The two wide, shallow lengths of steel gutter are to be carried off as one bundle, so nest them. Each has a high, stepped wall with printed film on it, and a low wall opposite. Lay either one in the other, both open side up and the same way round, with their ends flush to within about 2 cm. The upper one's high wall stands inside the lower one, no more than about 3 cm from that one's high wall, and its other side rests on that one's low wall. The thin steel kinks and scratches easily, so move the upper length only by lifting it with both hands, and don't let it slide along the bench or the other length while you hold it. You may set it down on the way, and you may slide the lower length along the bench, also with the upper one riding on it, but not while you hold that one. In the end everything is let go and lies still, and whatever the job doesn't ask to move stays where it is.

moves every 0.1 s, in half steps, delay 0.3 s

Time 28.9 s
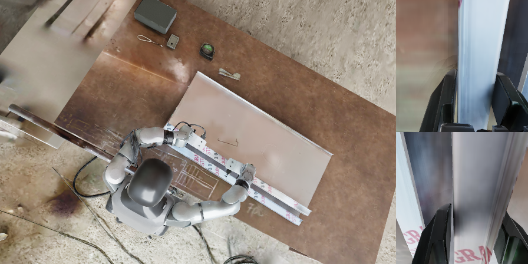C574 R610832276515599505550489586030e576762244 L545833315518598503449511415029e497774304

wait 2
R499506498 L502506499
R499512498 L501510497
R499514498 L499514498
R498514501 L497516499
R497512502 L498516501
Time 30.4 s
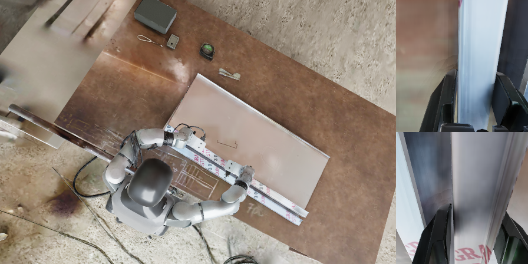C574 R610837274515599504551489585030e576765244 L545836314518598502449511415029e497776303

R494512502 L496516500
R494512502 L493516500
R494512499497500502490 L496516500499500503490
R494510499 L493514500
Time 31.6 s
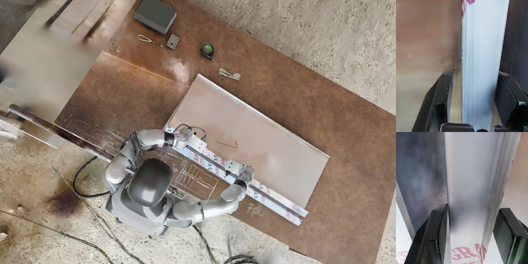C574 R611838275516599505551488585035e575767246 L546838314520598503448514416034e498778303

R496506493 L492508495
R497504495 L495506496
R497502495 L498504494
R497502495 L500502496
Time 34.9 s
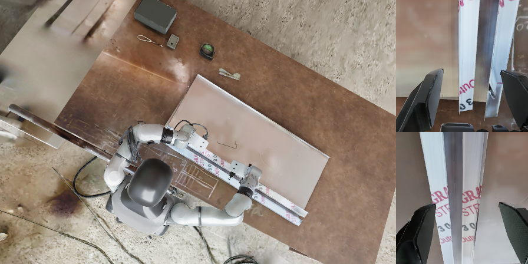C574 R608815270512599501553493585060e575752235 L543815311515599501447509415058e495763306

R505488518507498496500 L505488508504498495500
R505488518507498496500 L507490507
R503492515505498497500 L506490506
R503496508 L505492504
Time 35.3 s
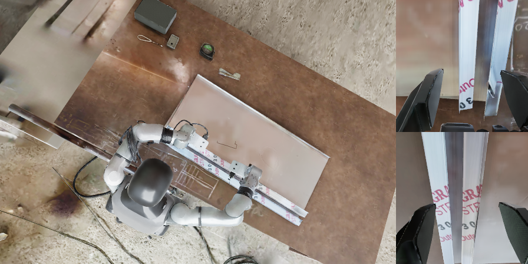C574 R608814271513599501552492585060e575752235 L543814311516599502448510415058e495762306

R502498506 L502496503
hold
hold
hold
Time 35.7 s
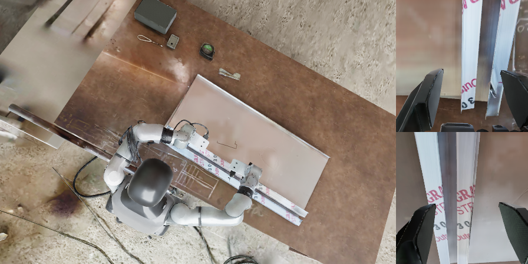C574 R608813272514599503551490585060e575752235 L543813311517598503448512415058e495762306

hold
hold
hold
hold
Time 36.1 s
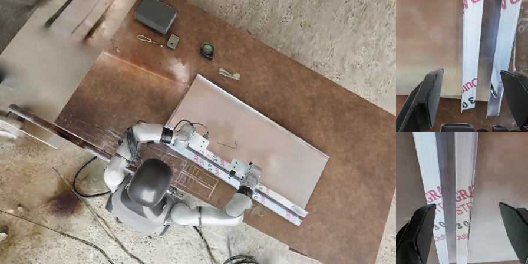C574 R608813273514599503551490585060e575752236 L543813312517598503448512415058e495762306

hold
hold
hold
hold
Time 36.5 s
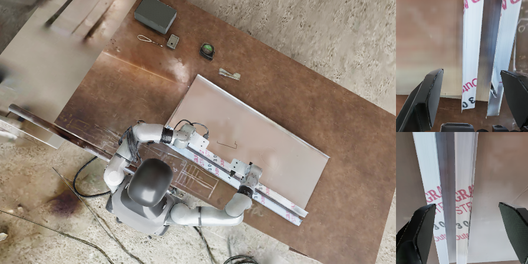C574 R609813273514599503551490585060e575752236 L543813312517598503448512415058e495762306

hold
hold
hold
hold
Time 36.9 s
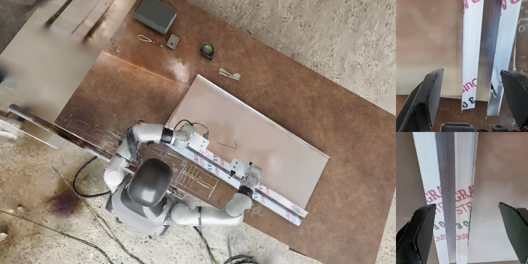C574 R609813273514599503551490585060e575752236 L543813312518598503448512415058e495762306

done
